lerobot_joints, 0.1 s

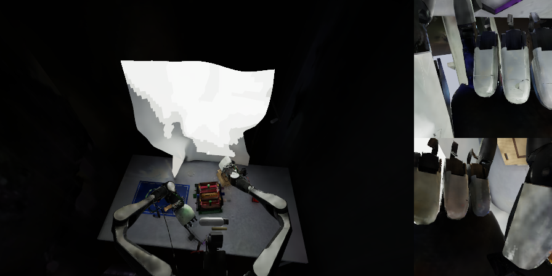R joints -21 -84 90 -77 -20 -14, 597 -171 78, -1 0 -100, -93 -37 0, 40, tips 43 105 70, 46 38 77, 26 76 6, 41 75 -7, 54 72 -21. L joints 25 -67 77 123 -89 12, 293 146 62, -33 43 -84, -71 -70 -8, 24, tips 45 -96 67, 45 -45 69, 25 -71 7, 30 -78 -18, 50 -69 -22. Camera -42 23 1209, 64 -3 -77, -3 -100 1
{"right_j1.pos": -20.6, "right_j2.pos": -84.4, "right_j3.pos": 90.0, "right_j4.pos": -76.9, "right_j5.pos": -20.5, "right_j6.pos": -14.4, "right_grip.pos": 42, "right_thumb_x.pos": 42.8, "right_thumb_y.pos": 104.6, "right_thumb_z.pos": 70.4, "right_index_x.pos": 46.4, "right_index_y.pos": 38.4, "right_index_z.pos": 77.0, "right_middle_x.pos": 26.0, "right_middle_y.pos": 75.7, "right_middle_z.pos": 6.5, "right_ring_x.pos": 40.7, "right_ring_y.pos": 74.6, "right_ring_z.pos": -7.5, "right_little_x.pos": 54.3, "right_little_y.pos": 72.2, "right_little_z.pos": -21.3, "left_j1.pos": 24.6, "left_j2.pos": -67.0, "left_j3.pos": 77.0, "left_j4.pos": 123.1, "left_j5.pos": -89.1, "left_j6.pos": 12.1, "left_grip.pos": 26, "left_thumb_x.pos": 45.2, "left_thumb_y.pos": -95.9, "left_thumb_z.pos": 67.5, "left_index_x.pos": 44.6, "left_index_y.pos": -45.3, "left_index_z.pos": 69.3, "left_middle_x.pos": 25.4, "left_middle_y.pos": -71.1, "left_middle_z.pos": 6.7, "left_ring_x.pos": 29.9, "left_ring_y.pos": -77.8, "left_ring_z.pos": -17.6, "left_little_x.pos": 50.4, "left_little_y.pos": -68.9, "left_little_z.pos": -21.7}

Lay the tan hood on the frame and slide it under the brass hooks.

{"right_j1.pos": -20.6, "right_j2.pos": -84.4, "right_j3.pos": 90.0, "right_j4.pos": -76.9, "right_j5.pos": -20.5, "right_j6.pos": -14.4, "right_grip.pos": 39, "right_thumb_x.pos": 42.7, "right_thumb_y.pos": 105.3, "right_thumb_z.pos": 70.6, "right_index_x.pos": 46.4, "right_index_y.pos": 38.1, "right_index_z.pos": 77.1, "right_middle_x.pos": 26.0, "right_middle_y.pos": 75.7, "right_middle_z.pos": 6.5, "right_ring_x.pos": 40.7, "right_ring_y.pos": 74.6, "right_ring_z.pos": -7.5, "right_little_x.pos": 54.3, "right_little_y.pos": 72.2, "right_little_z.pos": -21.3, "left_j1.pos": 25.5, "left_j2.pos": -67.3, "left_j3.pos": 77.5, "left_j4.pos": 123.1, "left_j5.pos": -89.2, "left_j6.pos": 12.7, "left_grip.pos": 32, "left_thumb_x.pos": 45.2, "left_thumb_y.pos": -95.5, "left_thumb_z.pos": 67.4, "left_index_x.pos": 44.6, "left_index_y.pos": -45.6, "left_index_z.pos": 69.2, "left_middle_x.pos": 25.4, "left_middle_y.pos": -71.1, "left_middle_z.pos": 6.6, "left_ring_x.pos": 30.0, "left_ring_y.pos": -77.8, "left_ring_z.pos": -17.6, "left_little_x.pos": 50.4, "left_little_y.pos": -68.9, "left_little_z.pos": -21.7}
